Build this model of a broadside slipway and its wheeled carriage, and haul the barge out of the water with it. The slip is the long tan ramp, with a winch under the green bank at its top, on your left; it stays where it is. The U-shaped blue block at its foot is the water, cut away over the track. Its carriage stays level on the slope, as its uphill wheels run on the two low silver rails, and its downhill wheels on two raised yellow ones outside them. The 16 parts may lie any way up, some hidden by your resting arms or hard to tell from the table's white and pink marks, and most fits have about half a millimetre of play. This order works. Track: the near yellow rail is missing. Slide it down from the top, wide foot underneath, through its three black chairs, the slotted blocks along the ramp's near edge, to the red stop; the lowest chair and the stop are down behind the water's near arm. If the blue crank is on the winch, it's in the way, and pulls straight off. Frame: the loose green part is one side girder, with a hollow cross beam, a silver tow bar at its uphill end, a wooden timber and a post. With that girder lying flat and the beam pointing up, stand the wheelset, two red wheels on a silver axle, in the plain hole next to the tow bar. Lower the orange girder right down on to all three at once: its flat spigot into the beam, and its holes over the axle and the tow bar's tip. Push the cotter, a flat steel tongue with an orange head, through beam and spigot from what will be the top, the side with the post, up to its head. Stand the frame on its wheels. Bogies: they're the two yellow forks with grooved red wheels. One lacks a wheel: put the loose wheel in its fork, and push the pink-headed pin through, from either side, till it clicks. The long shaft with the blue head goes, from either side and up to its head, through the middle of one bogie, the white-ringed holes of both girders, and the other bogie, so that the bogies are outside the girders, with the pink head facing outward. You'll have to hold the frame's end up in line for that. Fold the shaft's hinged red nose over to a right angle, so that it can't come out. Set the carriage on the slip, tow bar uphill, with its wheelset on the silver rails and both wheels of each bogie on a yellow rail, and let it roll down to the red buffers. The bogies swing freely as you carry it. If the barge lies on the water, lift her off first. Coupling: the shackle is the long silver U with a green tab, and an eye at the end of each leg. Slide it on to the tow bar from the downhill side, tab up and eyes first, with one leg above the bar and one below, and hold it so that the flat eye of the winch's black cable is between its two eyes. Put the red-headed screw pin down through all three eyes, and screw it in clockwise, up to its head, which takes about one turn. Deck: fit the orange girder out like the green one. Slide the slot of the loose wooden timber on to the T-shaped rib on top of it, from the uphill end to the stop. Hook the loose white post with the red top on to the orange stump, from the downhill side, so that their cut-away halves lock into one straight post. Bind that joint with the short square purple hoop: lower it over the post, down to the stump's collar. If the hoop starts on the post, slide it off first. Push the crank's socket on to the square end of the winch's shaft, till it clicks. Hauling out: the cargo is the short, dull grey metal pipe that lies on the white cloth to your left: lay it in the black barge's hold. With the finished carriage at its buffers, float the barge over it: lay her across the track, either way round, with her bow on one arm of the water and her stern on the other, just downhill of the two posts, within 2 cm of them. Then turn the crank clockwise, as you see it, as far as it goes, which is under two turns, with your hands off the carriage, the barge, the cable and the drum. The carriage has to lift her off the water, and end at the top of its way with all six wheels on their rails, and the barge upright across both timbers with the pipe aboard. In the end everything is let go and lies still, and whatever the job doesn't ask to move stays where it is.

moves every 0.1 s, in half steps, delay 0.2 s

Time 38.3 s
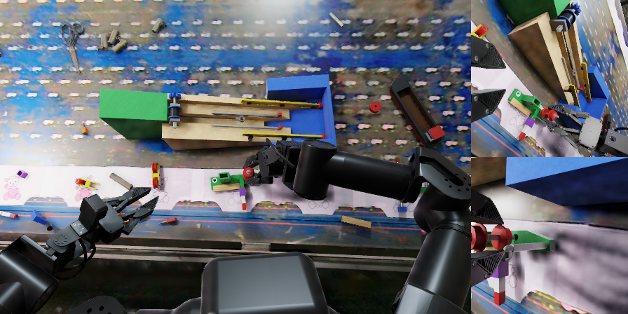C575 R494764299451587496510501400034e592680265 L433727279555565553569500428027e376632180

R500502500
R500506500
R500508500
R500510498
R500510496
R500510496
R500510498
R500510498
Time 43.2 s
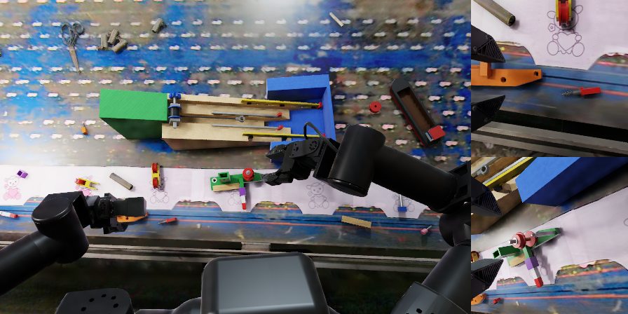C575 R508738299446583512460487409056e607678253 L401763267499600500508500400043e368645210

R548472495479564519500
R551478489477562520500
R551484483476560522500
R552488479474558522500
R554494478472558522500
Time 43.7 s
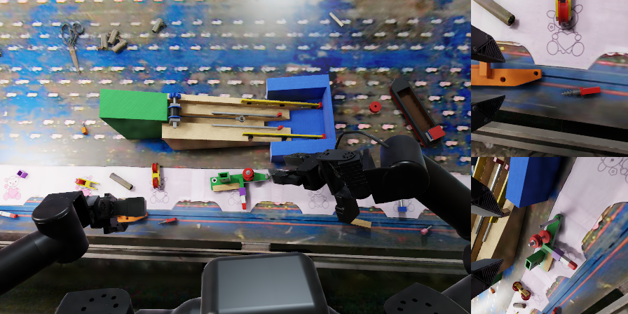C575 R516728297440575529425460448056e618677236 L401764267500600500508500400043e368645210

R554496478472556524500
R552498471470554526500
R554500470468552526500e537354450
R554506468468550528500
R558508470466550526500
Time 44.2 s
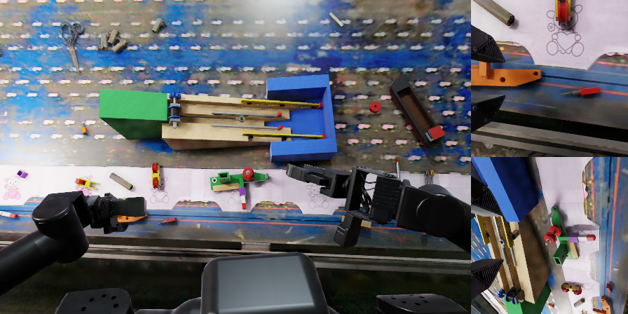C575 R527723294439567542426432501056e630656218 L401764267500600500508500400043e368645210

R556508470464548528500e483352513
R554506474466548528500e477376510
R556514470464544526500
R552508471464546530500
R557502484466546530500
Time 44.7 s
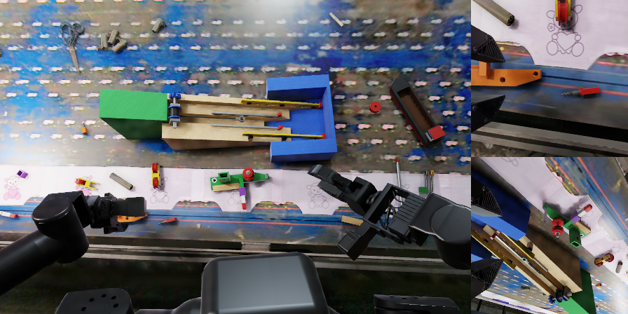C575 R540723288440564549460423550056e629625215 L401764267500600500508500400043e368645210

R555500484466546532500
R557502486466546532500
R557506484464546532500
R557508484464546530500
R557508482464544530500
